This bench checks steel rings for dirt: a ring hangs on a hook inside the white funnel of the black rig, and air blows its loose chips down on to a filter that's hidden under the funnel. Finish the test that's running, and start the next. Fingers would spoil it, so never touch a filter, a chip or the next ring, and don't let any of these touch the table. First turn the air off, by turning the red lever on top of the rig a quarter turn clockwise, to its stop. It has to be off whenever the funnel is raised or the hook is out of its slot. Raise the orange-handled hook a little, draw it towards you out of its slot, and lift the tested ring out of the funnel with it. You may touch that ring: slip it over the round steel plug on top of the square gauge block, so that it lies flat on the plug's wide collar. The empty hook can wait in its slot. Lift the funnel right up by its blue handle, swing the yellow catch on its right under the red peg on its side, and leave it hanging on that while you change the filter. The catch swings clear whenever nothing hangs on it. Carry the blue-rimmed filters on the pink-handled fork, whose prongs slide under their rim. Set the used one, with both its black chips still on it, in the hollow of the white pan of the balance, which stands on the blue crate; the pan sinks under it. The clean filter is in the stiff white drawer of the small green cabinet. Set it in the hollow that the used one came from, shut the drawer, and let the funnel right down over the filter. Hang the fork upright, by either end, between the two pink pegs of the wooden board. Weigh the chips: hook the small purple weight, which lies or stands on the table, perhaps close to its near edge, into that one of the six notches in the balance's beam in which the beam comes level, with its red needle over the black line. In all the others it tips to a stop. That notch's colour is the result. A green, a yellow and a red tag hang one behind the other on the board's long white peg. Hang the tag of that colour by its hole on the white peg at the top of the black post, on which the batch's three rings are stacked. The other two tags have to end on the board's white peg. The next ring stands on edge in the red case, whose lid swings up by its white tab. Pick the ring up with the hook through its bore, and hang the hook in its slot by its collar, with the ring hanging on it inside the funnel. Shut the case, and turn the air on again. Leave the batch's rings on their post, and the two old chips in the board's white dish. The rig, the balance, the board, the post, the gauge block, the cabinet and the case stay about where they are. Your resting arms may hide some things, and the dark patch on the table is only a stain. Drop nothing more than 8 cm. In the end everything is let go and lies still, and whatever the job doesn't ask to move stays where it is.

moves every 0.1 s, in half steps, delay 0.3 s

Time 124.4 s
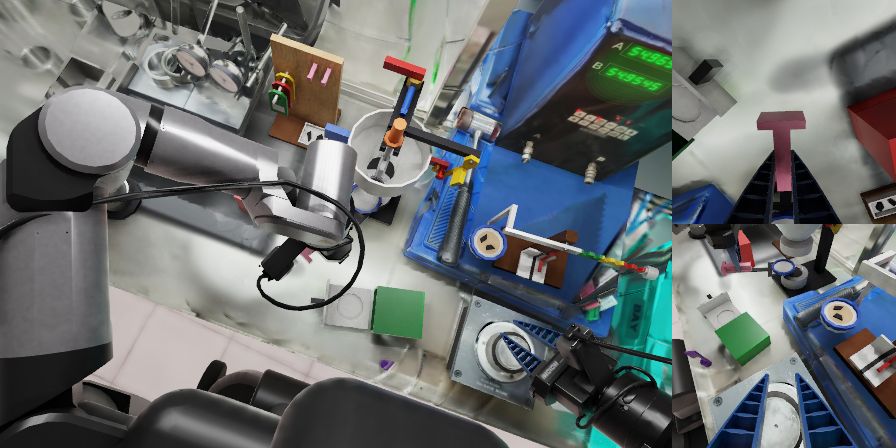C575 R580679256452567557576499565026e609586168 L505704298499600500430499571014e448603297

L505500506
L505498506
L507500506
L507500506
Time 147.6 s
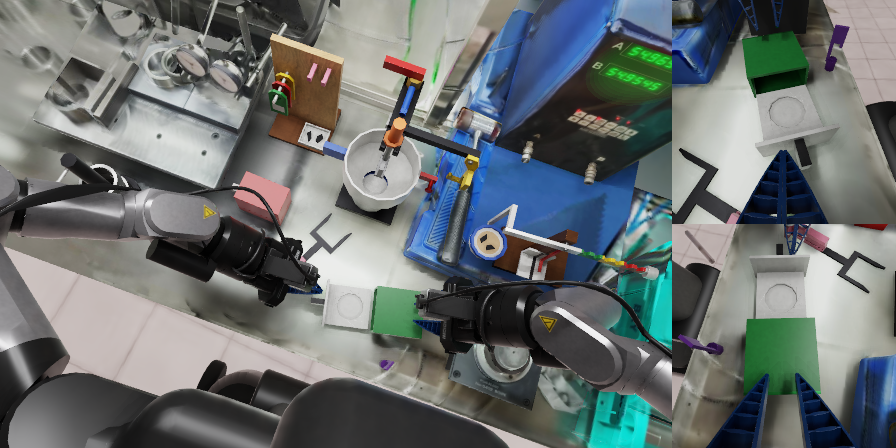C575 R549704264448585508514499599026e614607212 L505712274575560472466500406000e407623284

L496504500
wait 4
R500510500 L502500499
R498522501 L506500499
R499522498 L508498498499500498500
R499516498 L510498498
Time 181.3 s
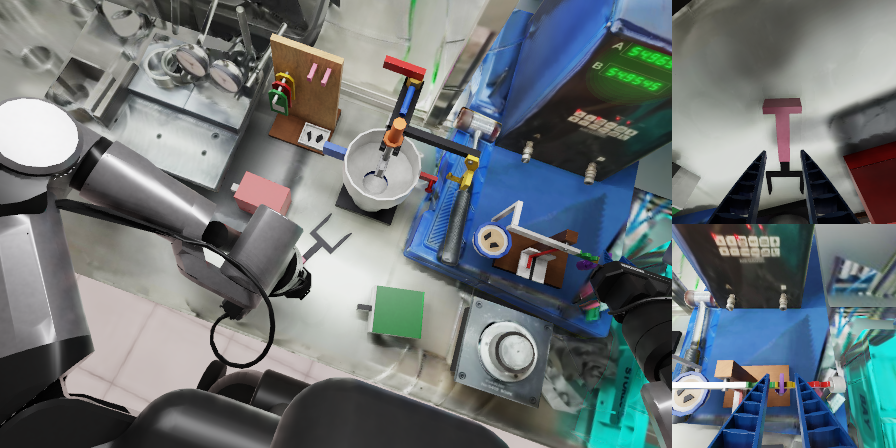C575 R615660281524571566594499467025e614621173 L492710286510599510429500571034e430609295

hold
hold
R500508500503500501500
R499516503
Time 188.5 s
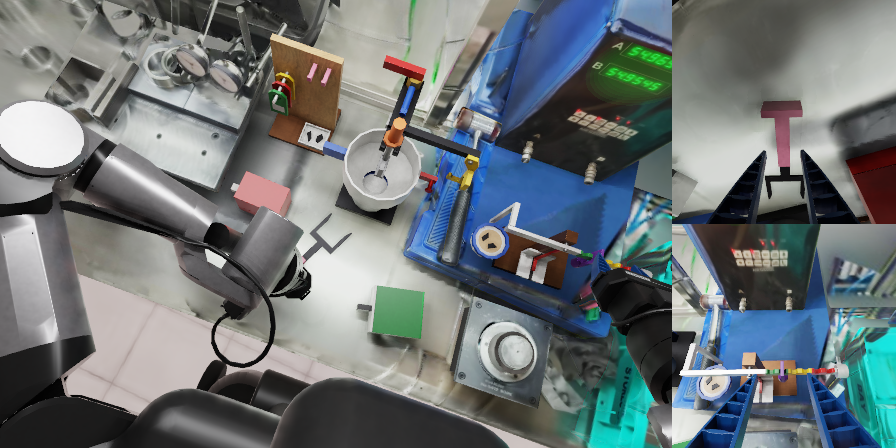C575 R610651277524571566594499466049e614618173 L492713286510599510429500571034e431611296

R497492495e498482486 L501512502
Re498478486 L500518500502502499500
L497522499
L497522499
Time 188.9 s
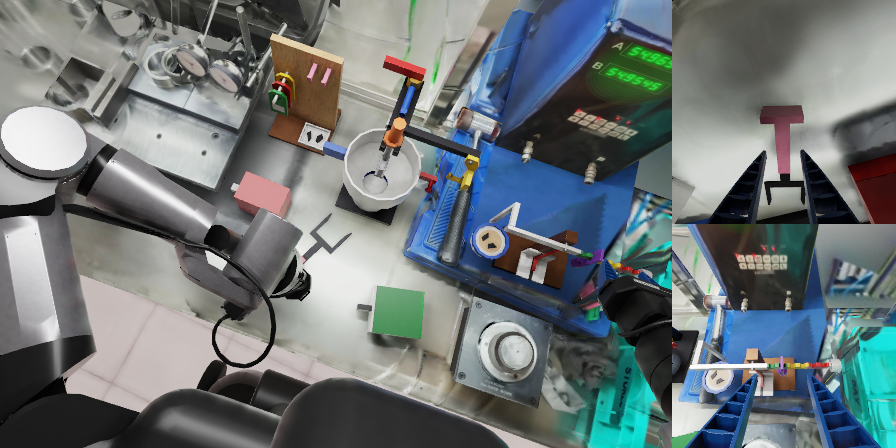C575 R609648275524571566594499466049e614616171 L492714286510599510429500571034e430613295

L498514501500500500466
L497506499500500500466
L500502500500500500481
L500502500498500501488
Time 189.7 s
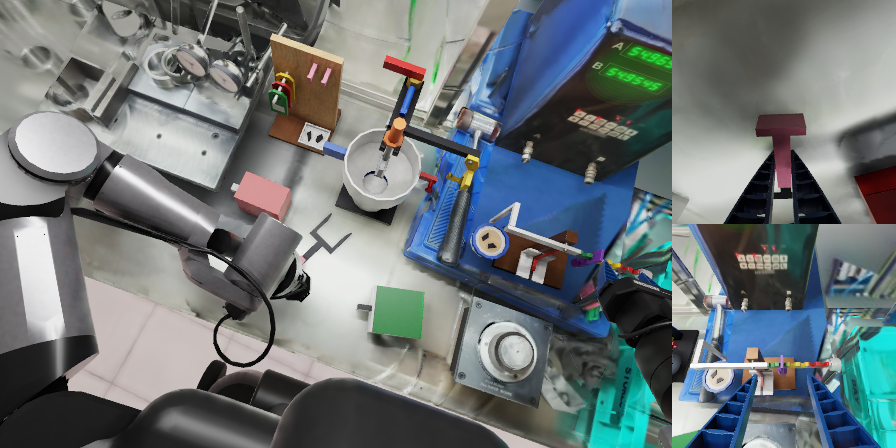C575 R609648274524571566594499466049e614614170 L492718286510599510430500572014e431616295

L497502499
hold
hold
hold
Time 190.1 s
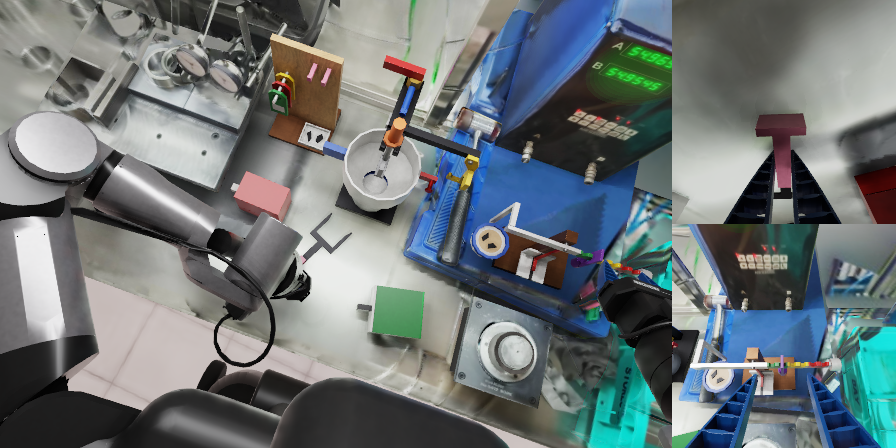C575 R609648274524571566594499466049e614614170 L492718286510599510430500571014e431616295

L497490499
L497478499498498501490
Re499486494 L500468504
Re498484492 L503466507
L503466505
L502466504502498499490
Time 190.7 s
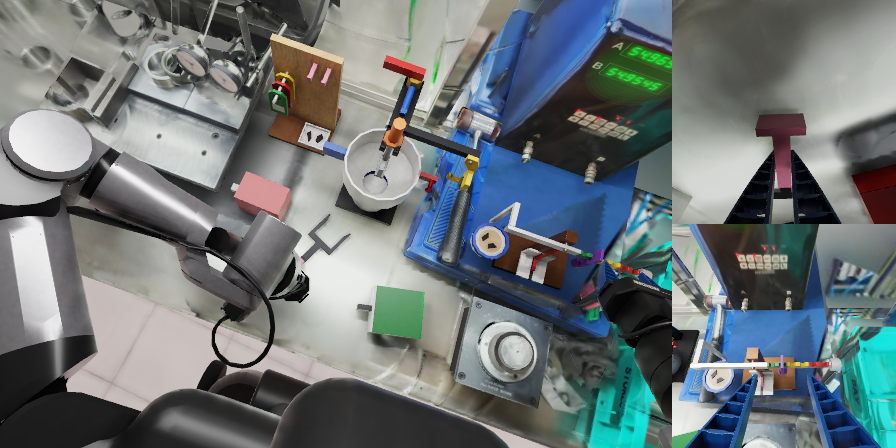C575 R609648274524571566594499466049e614613170 L491715285510599509429500571014e430614295

L503468505
L503468505
L500468509499492498490
L499470512496486497490
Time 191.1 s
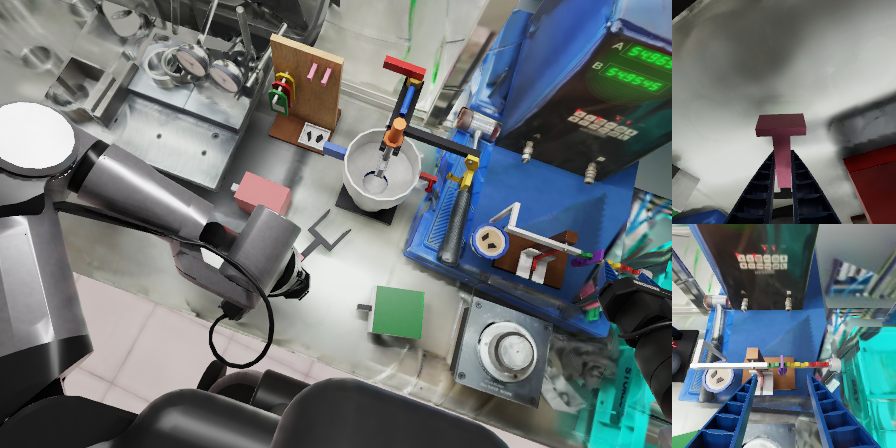C575 R609648274524571566594499466049e614612169 L491710285510599509429500570014e429610295

L500470513495486498490
L500468515495486498490
L501470517497484499490
Re497490495 L500472518496482497490
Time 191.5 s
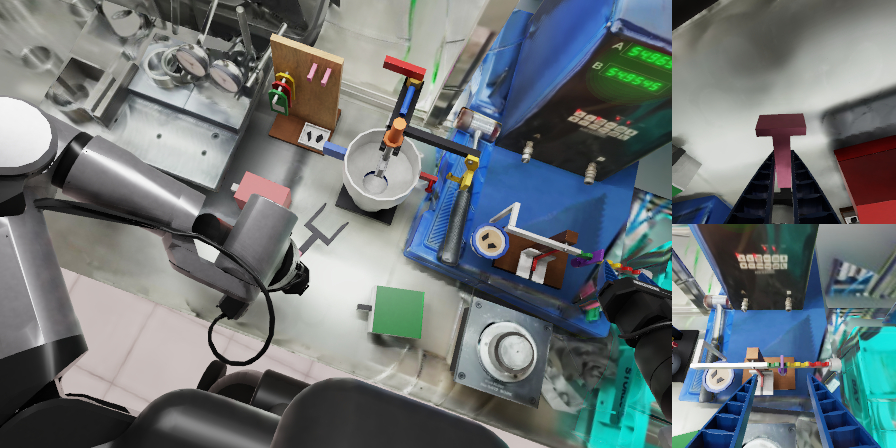C575 R609648274524571566594499466049e614612169 L490704286509599507424503565014e426606294

Re499490494 L498472519495482498490
L499470521495480498490
L500474518496482497490
L498474519496482497490
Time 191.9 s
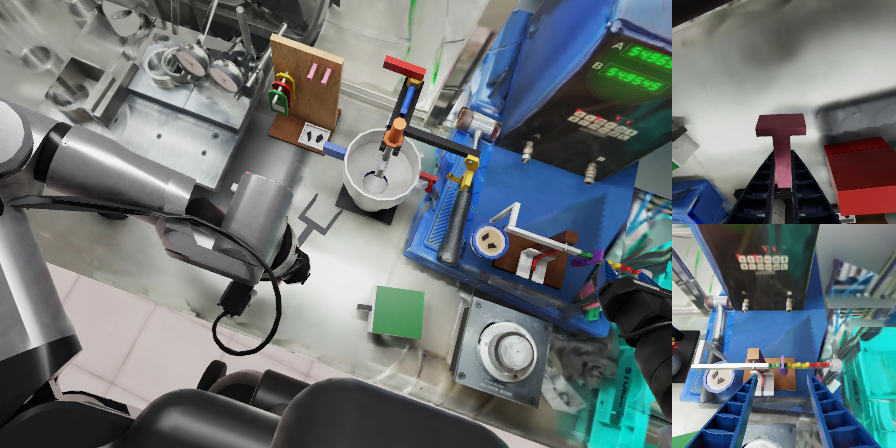C575 R609648274524571566594499466049e614611169 L490699288509600504417505556014e424603293

L498472519495482498490
L497470521495480498490
L498474519495482498490
L497474517495482498490
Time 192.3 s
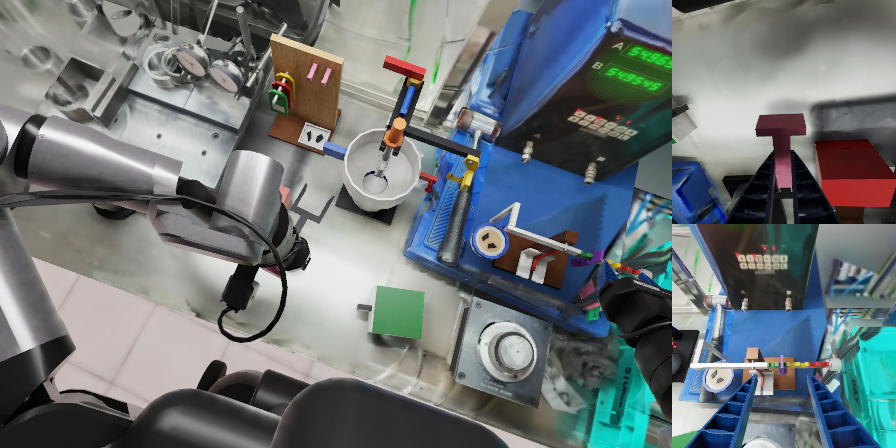C575 R609648274524571566594499466049e614611169 L489694291510600501411509544014e422600292

L497472517495480498490
L498470519495480498490
L498472519497482499490
L499474521496482497490
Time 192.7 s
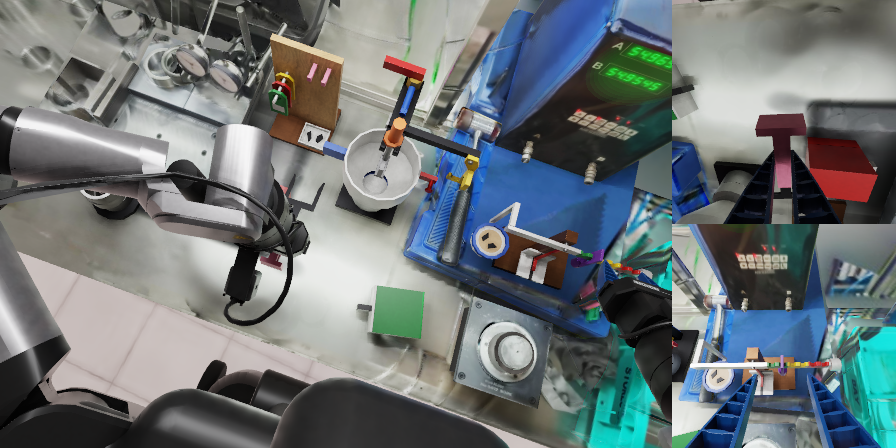C575 R609648274524571566594499466049e614610169 L488690293511599497406511531014e419598291

L498474519493480494490
L499472521493476494490
L499480516496484497490
L500480518496484495490
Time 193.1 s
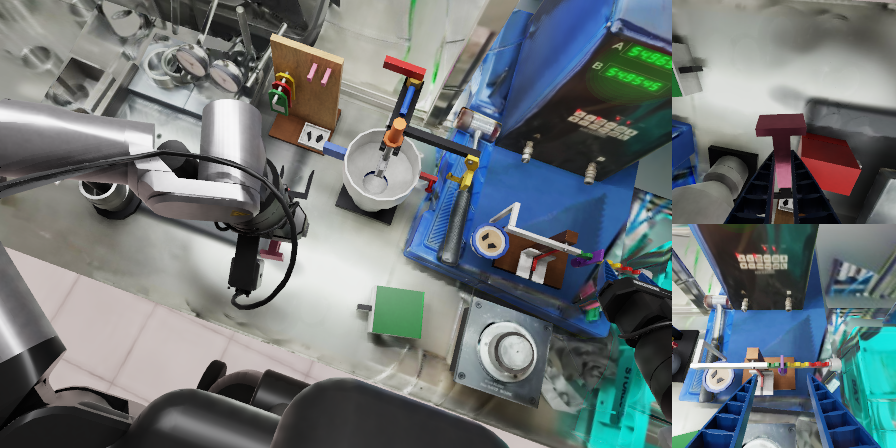C575 R609648274524571566594499466049e614610169 L487685296513599494403514518014e417596289

L500476520494476492490
L501478522494476492490
L501480522493476490490
L502478523492472488490
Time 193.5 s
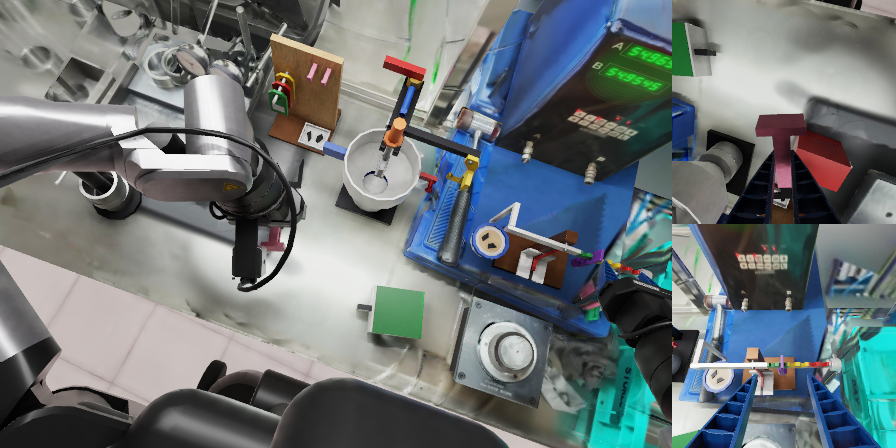C575 R609648274524571566594499466049e614610169 L487680300518598491402518500014e414594287

L500484520494478492490
L503486521495478489490
L504482522493472486490
L502482528492468484490
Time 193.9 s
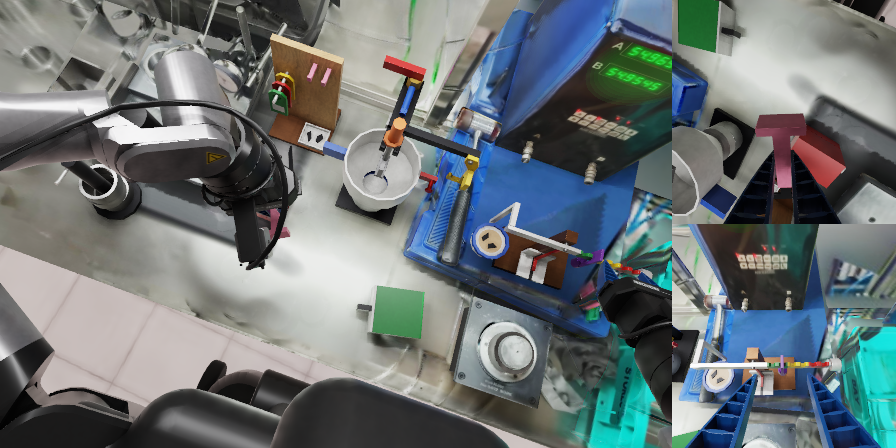C575 R609648274524571566594499466049e614610169 L487677303526596490404524483014e410594285

L505484529492468482490
L503486530491466480490
L503486530493466479490
L505488529493466481490
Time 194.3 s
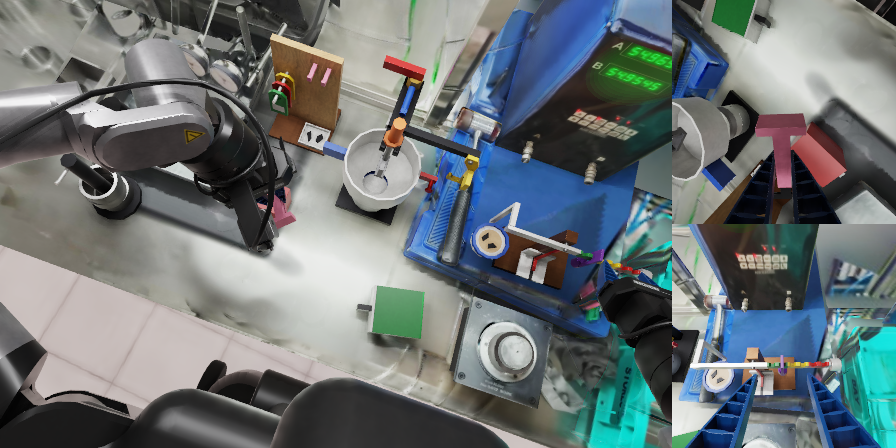C575 R609648274524571566594499466049e614610169 L488674307537592491412532464014e407594283

L506490528493468481490
L506490526493470479490
L504492527494468478490
L506494528494468478490
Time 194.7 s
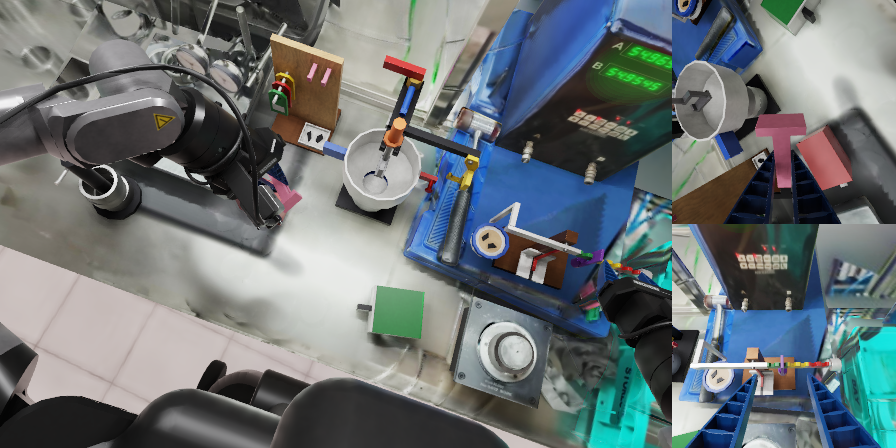C575 R609648274524571566594499466049e614610169 L489672314554584497431542440014e401594278

L507496523493468479490
L505500524494468478490
L504500522494470478490
L504502522494470478490
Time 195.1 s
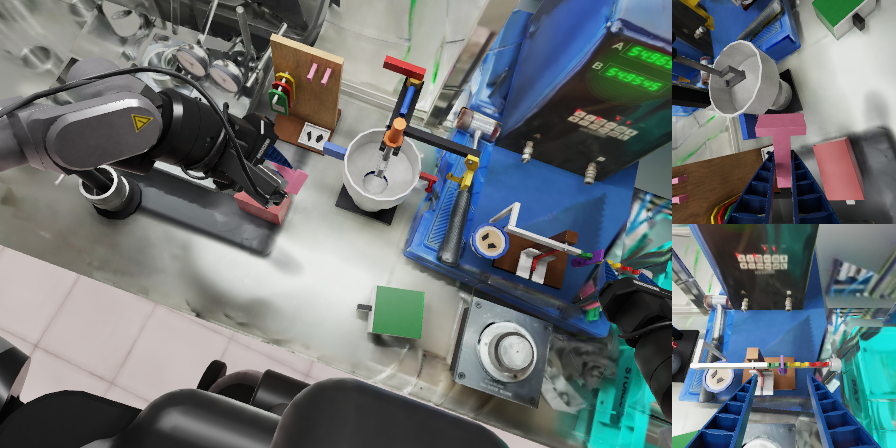C575 R609648274524571566594499466049e614610169 L491670319565576506452547426014e398595276

L505500524494470478490
L504502522494470478490
L507502523496468478490
L506504522496468478490
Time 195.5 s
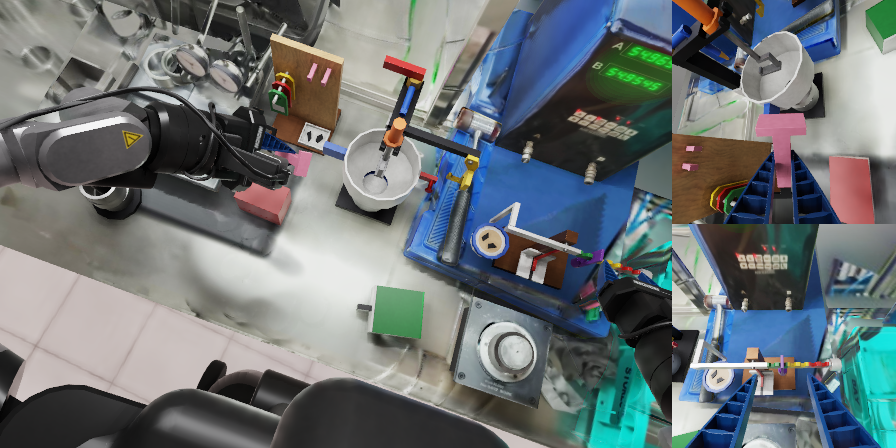C575 R609648274524571566594499466049e614610169 L493670325574563521481550416014e395596273

L507504521496472478490
L510502522496472478490
L509506520493470477490
L510502522496472478490
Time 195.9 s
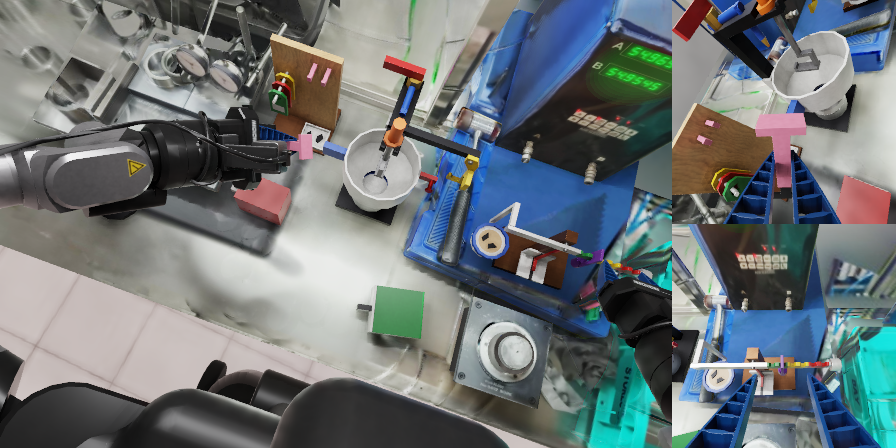C575 R609648274524571566594499466049e614610169 L494670330577552536507549413014e395597273

L510502522496472478490
L509506520496470478490
L509506520496470478490
L509506520493472477490
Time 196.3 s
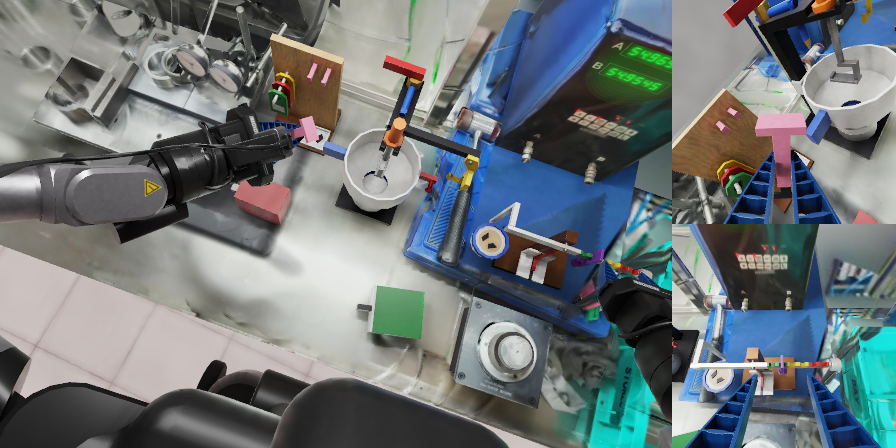C575 R609648274524571566594499466049e614610169 L496670336575539554537543418014e397601276

L509504520494472478490
L508500512499482487490
L511500508499486487490
L508498516499480483490
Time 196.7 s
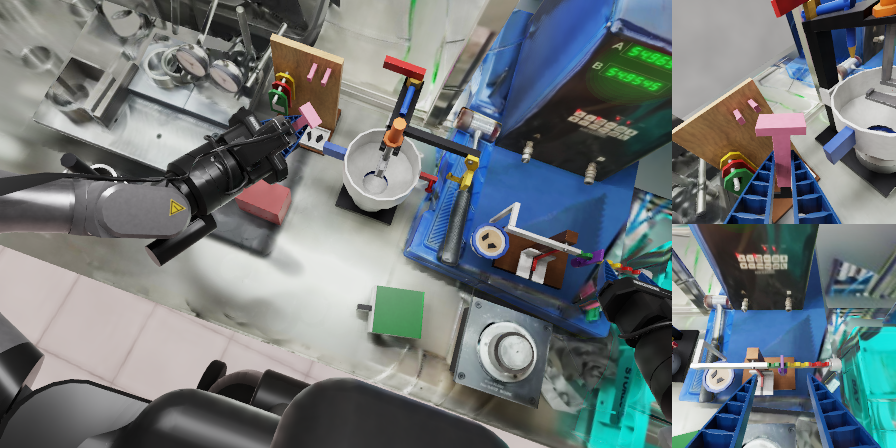C575 R609648274524571566594499466049e614610169 L498671342566529569561532428014e401608280

L508500516497482484490
L505500515498484486490
L503498516499482487490
L506500513499484487490
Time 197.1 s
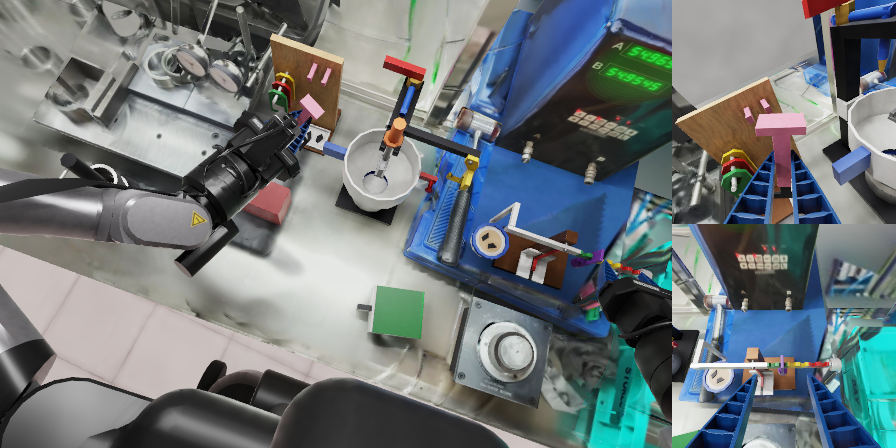C575 R609648274524571566594499466049e614610169 L499671343561524575571525434014e404613283

L506498513499486489490
L503500512498488490490
L503498512498488490490
L503498512500488491490
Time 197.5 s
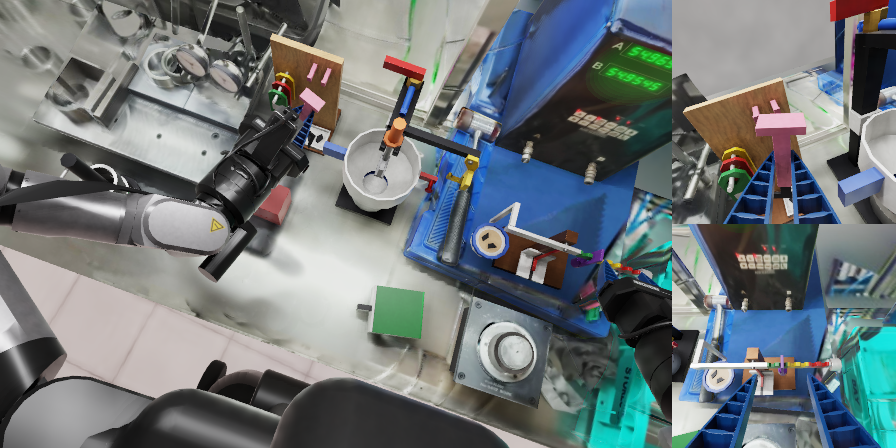C575 R609648274524571566594499466049e614610169 L500671346553520583581517444014e408618285

L504498509500490491490
L502498510499492494490
L502498510499492494490
L502496508500494496490
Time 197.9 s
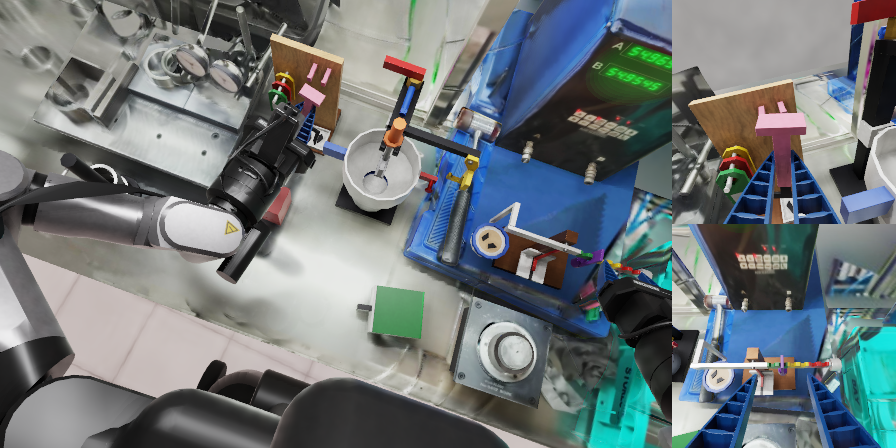C575 R609648274524571566594499466049e614610169 L501671348548517586586512450014e411622287

L503498505500494496490
L502496508499492494490
L503498507499492494490
L502498508499492494490
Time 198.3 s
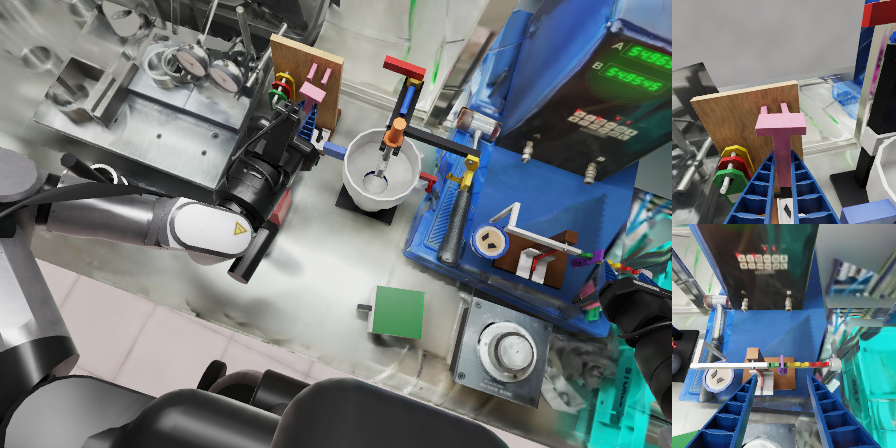C575 R609648274524571566594499466049e614610169 L501671350544516589589508455014e414625288

L502500508499492494490
L500498509499492494490
L502498508499492494490
L502496508501492493490
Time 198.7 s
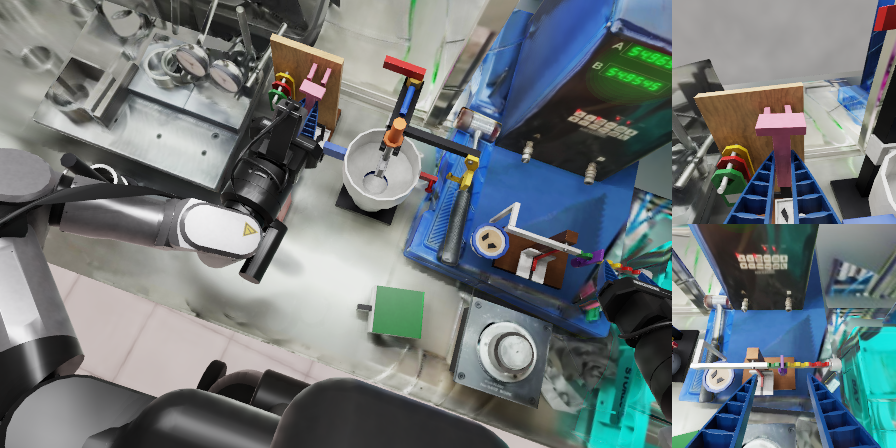C575 R609648274524571566594499466049e614610169 L501672351539515591591504460014e416627288

L503498505500494496490
L500498504
L499496503
L499496503
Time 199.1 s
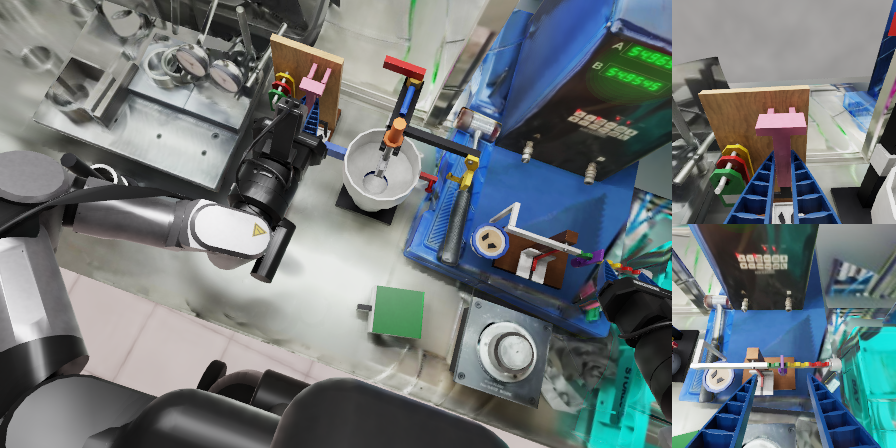C575 R609648274524571566594499466049e614610169 L502672352535514592593500464014e418629289

L499496503
L499496503
L499496503
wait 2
L502500508
L504502514
L509502515497502499490
L511500515
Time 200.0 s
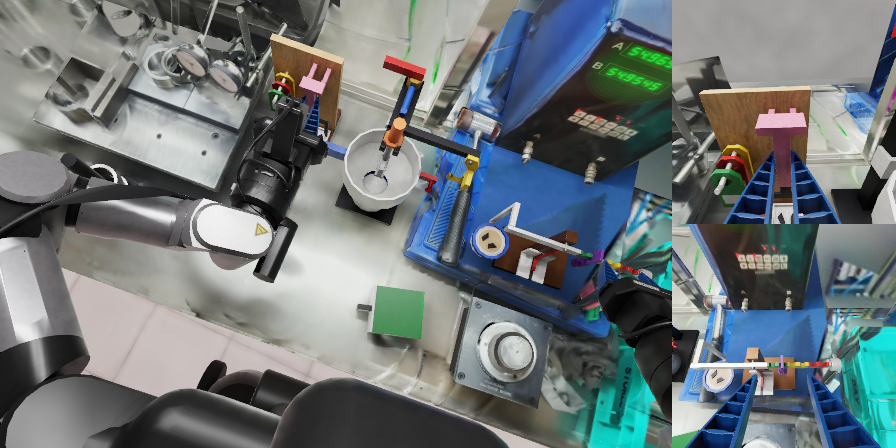C575 R609648274524571566594499466049e614610169 L502672352535514593594500465014e419629289

L508498516
L507500514
L509500514
L509500515
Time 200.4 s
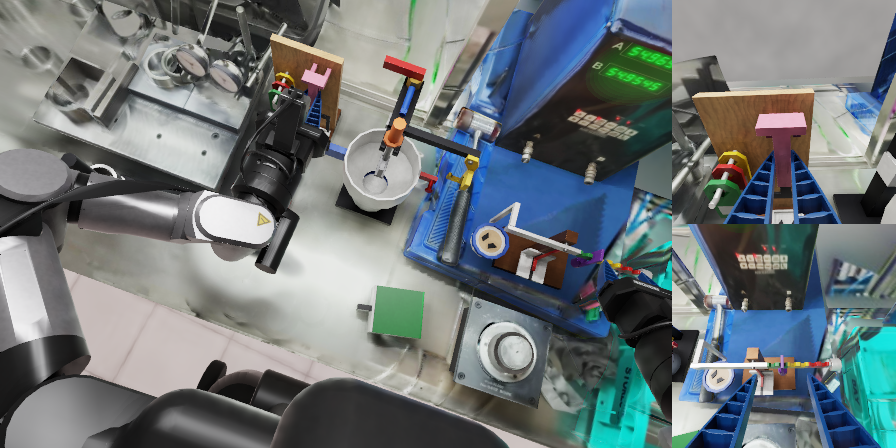C575 R609648274524571566594499466049e614610169 L503672356535515592593500464014e419629289

L509502515
L509502514
L506506508
L504510503
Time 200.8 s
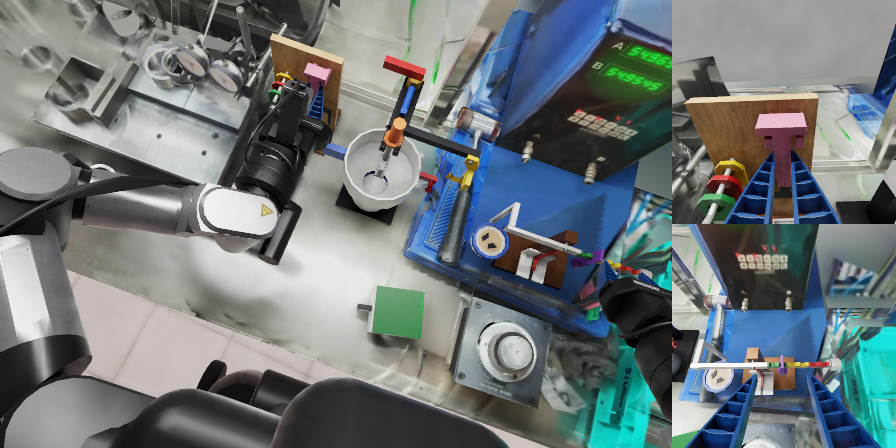C575 R609648274524571566594499466049e614610169 L504672359535515592593500464014e421629290

L504508498500500500514
L503506496500500500511
L501504497500500500508
L499506498
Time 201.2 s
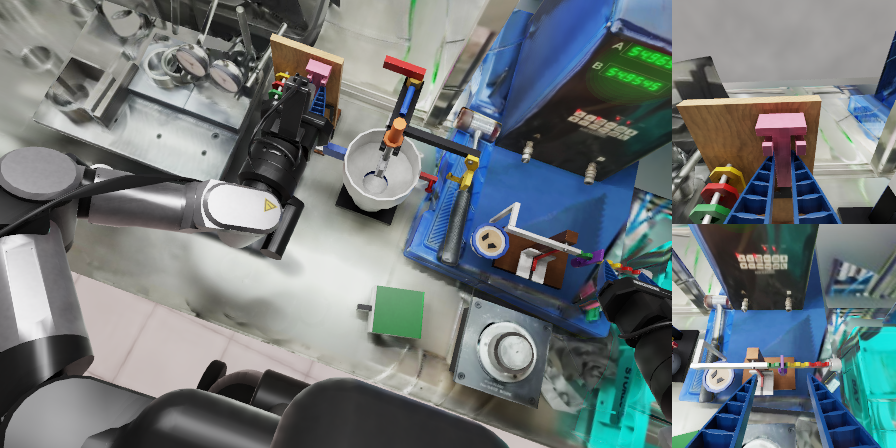C575 R609648274524571566594499466049e614610169 L505673361535514592594499465015e422629290

L501506497
L501506497
L501504497
hold
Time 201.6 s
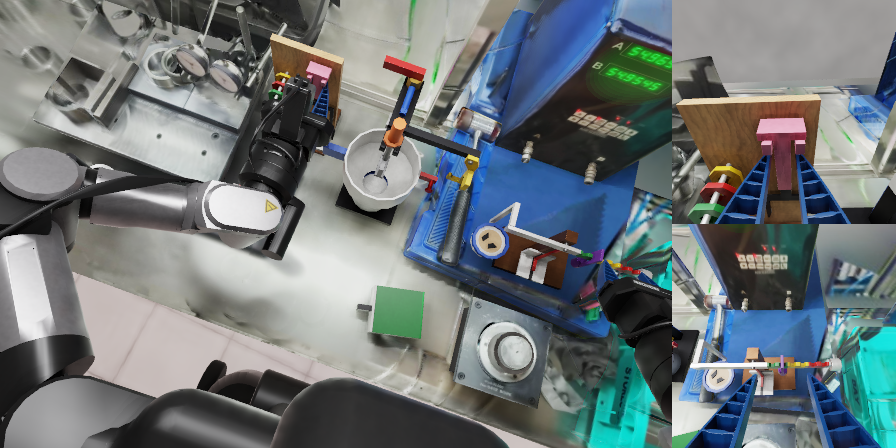C575 R609648274524571566594499466049e614610169 L505673361535514593594499465023e422630290

L497502488
L492502477
L489500472
L487500473
L489500472
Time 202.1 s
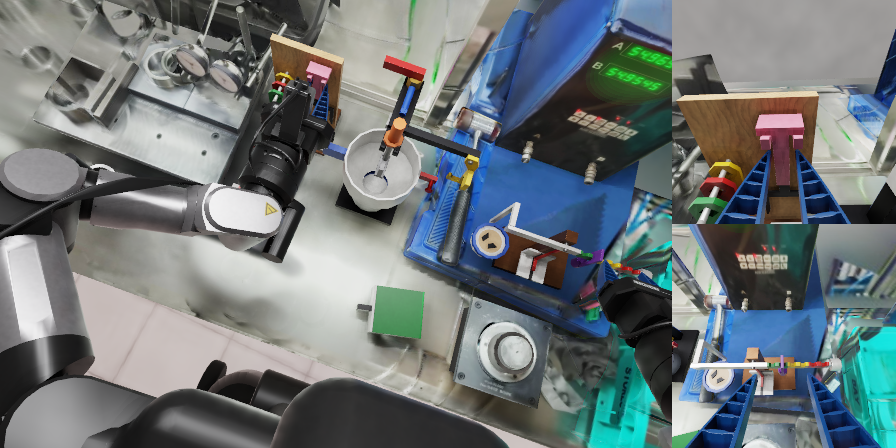C575 R609648274524571566594499466049e614610169 L504673358535514593594499465023e421630289

L488500475
L485502478
L480502481
L475506483498500501521
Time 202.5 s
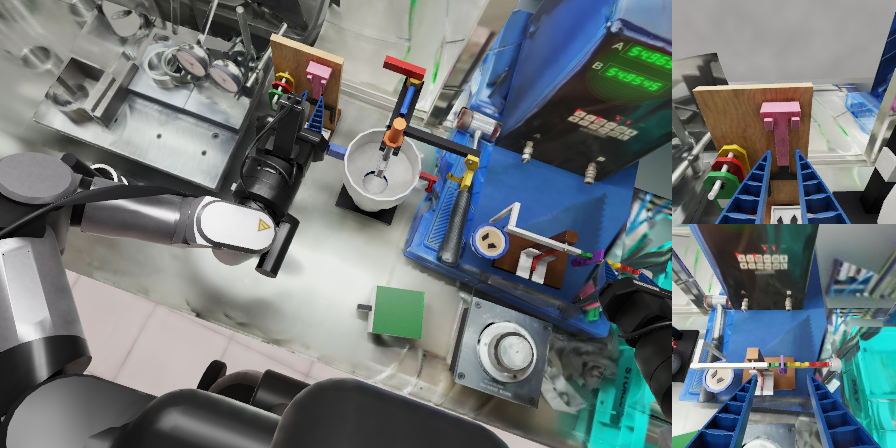C575 R609648274524571566594499466049e614610169 L502673353535514593594499465023e419630288

L473506489500500500521
L473508490500498500511
L473508489
L473506489
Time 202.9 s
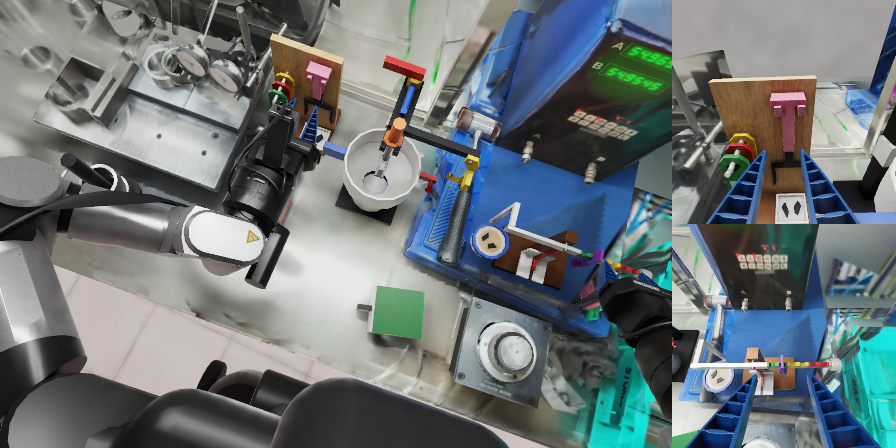C575 R609648274524571566594499466049e614610169 L498674350535514592593499464038e416630287

L473506490
L476508491
L479506492
L483506492
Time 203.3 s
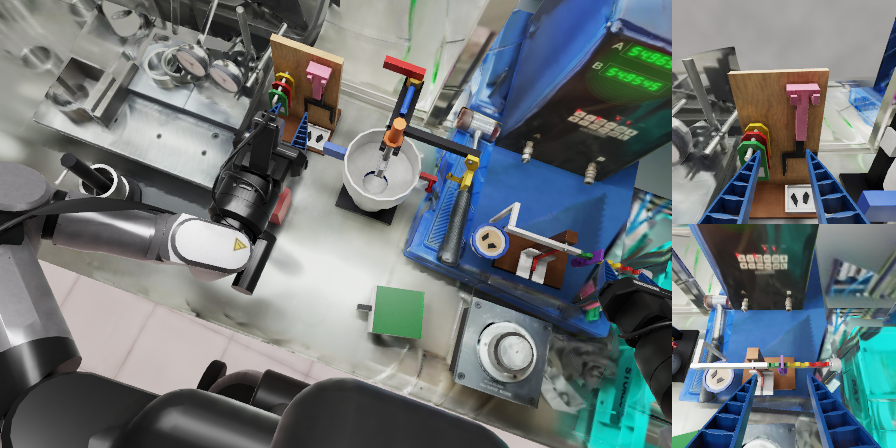C575 R609648274524571566594499466049e614610169 L493675348534514593594499465044e412630285

L487506495
L487508500
L487508501503500501500
L488508503
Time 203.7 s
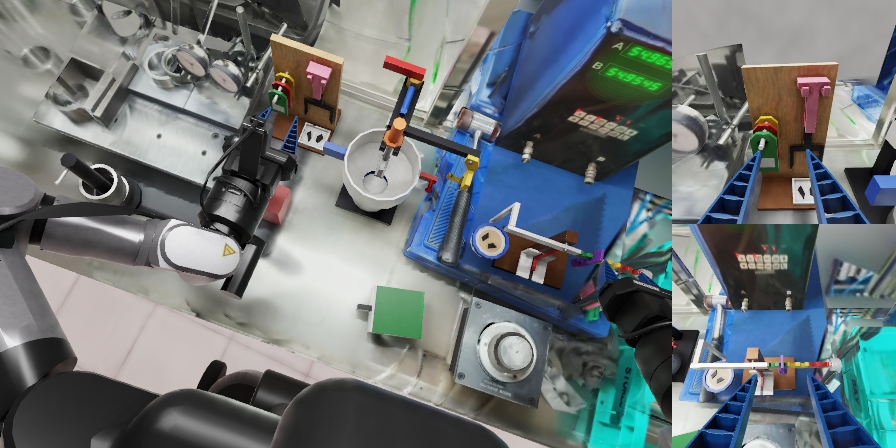C575 R609648274524571566594499466049e614610169 L489676346534514593594499466044e409629284

L491508504
L494506505
L494506505
L492506506
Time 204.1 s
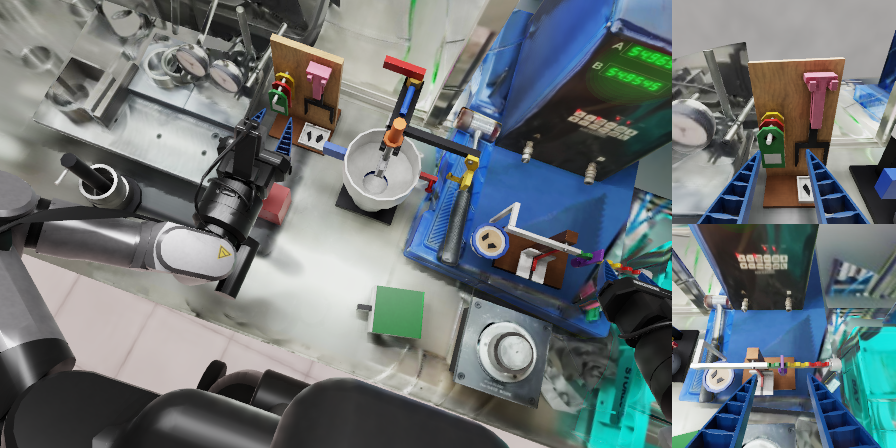C575 R609648274524571566594499466049e614610169 L487678347534513593594500466044e408629283

L494506505
L494506505502500499500
L493506503
L495508503
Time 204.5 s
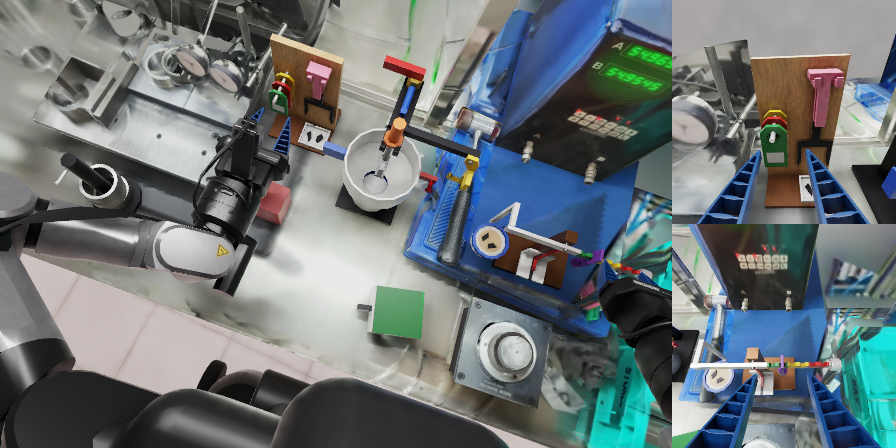C575 R609648274524571566594499466049e614610169 L486679348534513593594500466044e408630282

L497506504
L495506504
L495506504
L495506504
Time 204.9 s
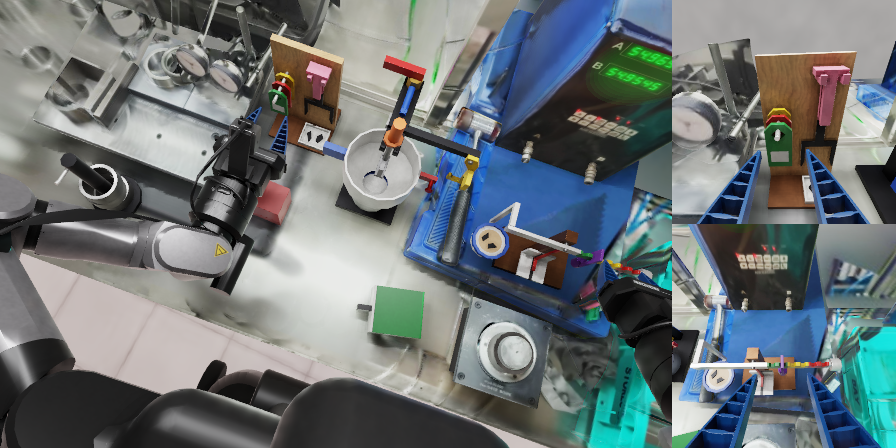C575 R609648274524571566594499466049e614610169 L484680349534512593594500466044e407630282

L495504504502502499500
L495504503
L495504503
hold
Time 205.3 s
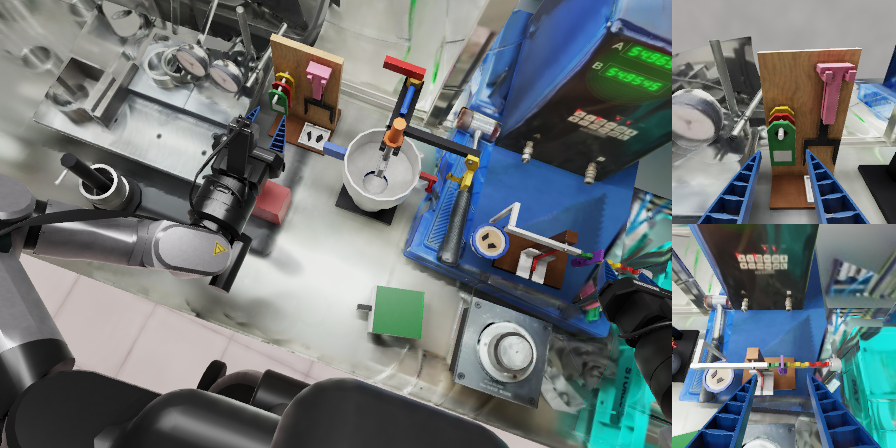C575 R609648274524571566594499466049e614610169 L484681350535512593594499465044e407630282

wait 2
L502502510
L507502519
L511498524
L514496525
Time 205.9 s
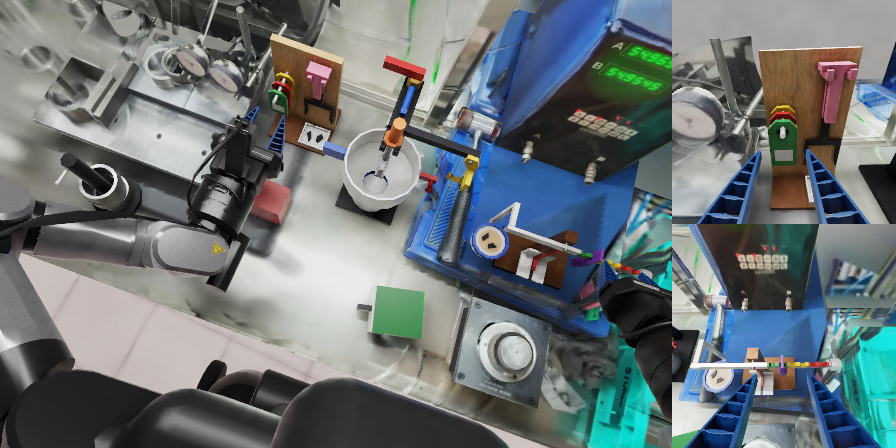C575 R609648274524571566594499466049e614610169 L483682350535512593594500465044e407630282

L512498525
L514498525
L514498525
L514496525
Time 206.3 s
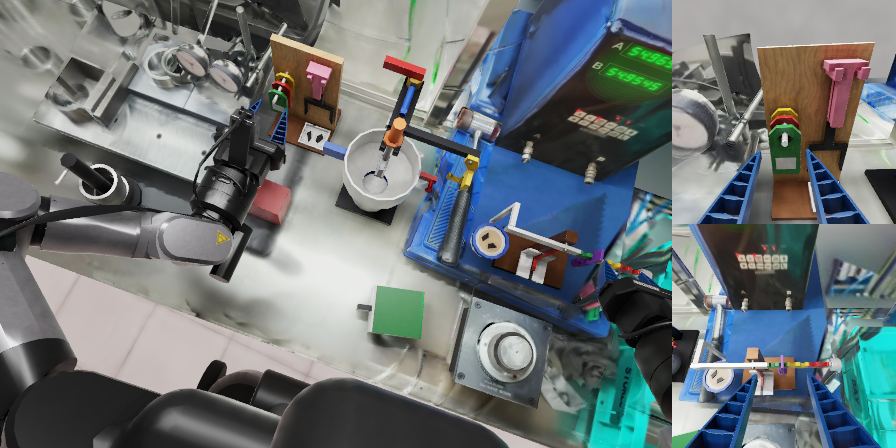C575 R609648274524571566594499466049e614610169 L485683355535512593594500465044e409631283

L507496514500500500460
L504494505500500500460
L504496500499500498468
L504496500499500498468
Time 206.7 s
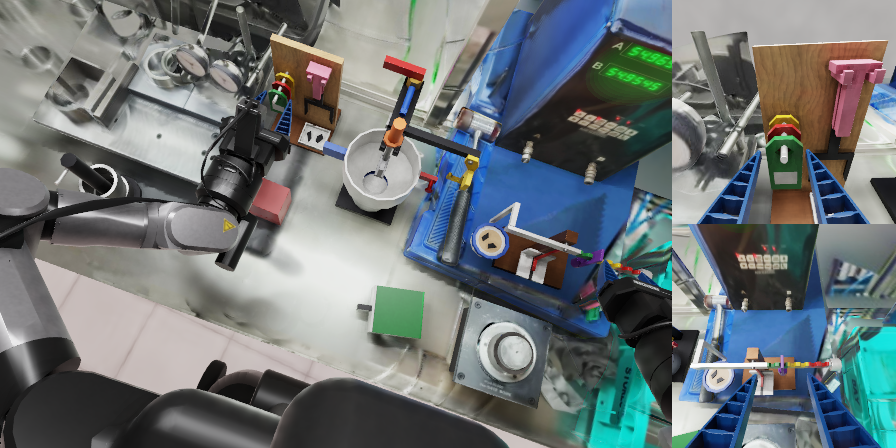C575 R609648274524571566594499466049e614610169 L486683359535512593594500465039e411631284

L503496501500500500468
L503496501
L503496501
hold
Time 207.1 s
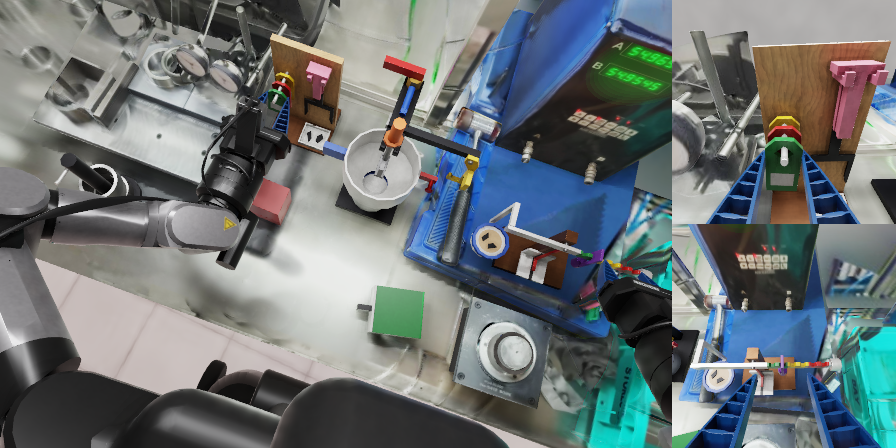C575 R609648274524571566594499466049e614610169 L486683359535513593594500465034e411631284

hold
L500494500
L499488498
L496490491
L493496486
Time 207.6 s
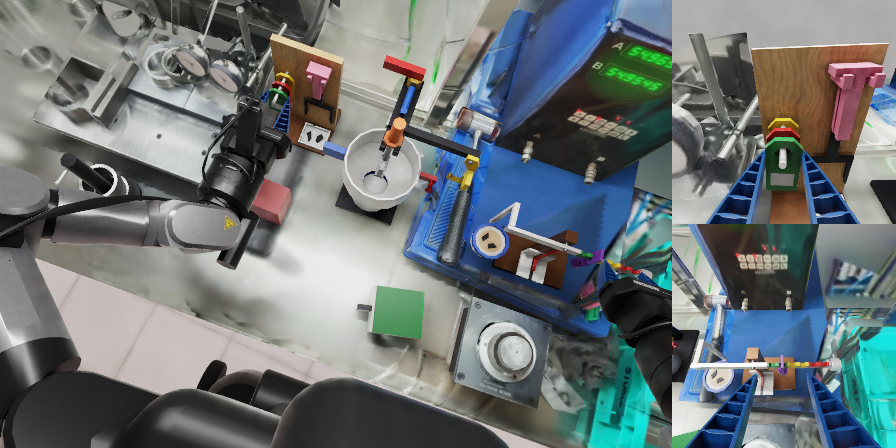C575 R609648274524571566594499466049e614610169 L487682359535513593594500465034e411631284

L493500479
L492500477
L492496477
L491494480
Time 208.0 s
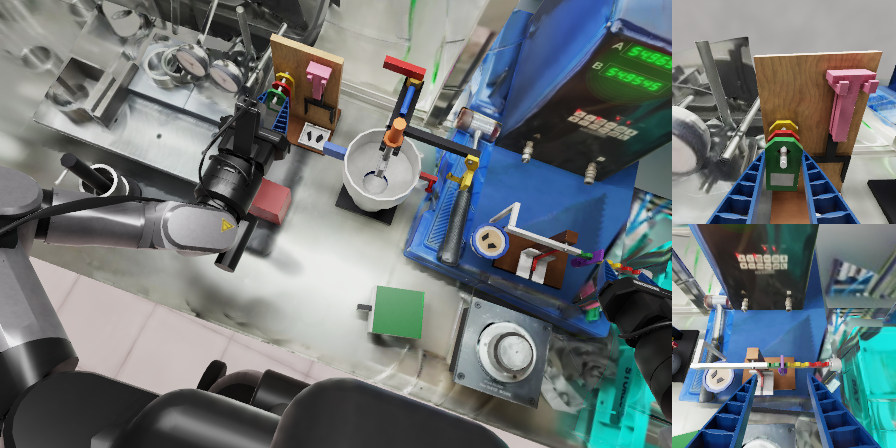C575 R609648274524571566594499466049e614610169 L486681357535513593594499465034e410630284

L493496486
L486472469
L478450448
L484468466
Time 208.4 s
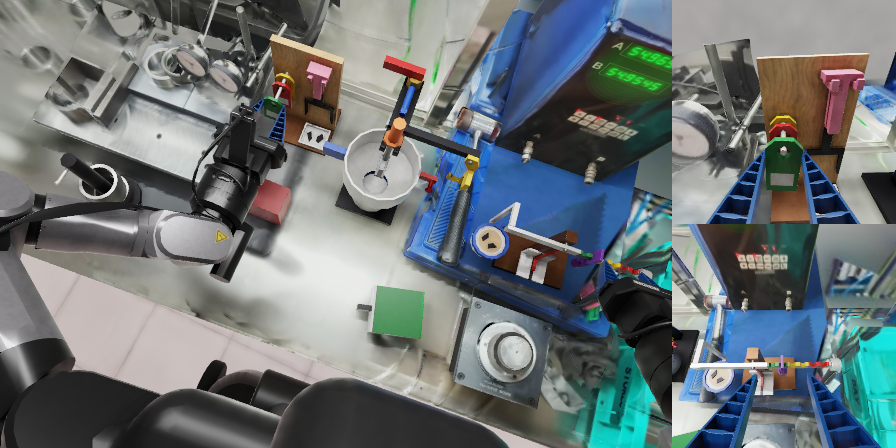C575 R609648274524571566594499466049e614610169 L485679353535512593594499465034e407628282

L495494489
L496502500
hold
hold
